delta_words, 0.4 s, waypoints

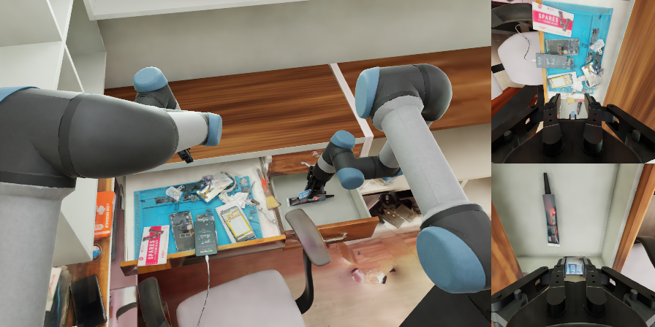R 245 1257 916, -29 96 -5, 18 0 -98, 25. L -174 899 800, 20 98 6, -27 0 96, 42. Camera 1431, 0 77 64, 100 0 0

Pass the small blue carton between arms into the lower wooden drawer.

R left 19 down 128 near 9 tipaway 0 close 24 L left 1 up 1 away 1 tipaway 0 open 1
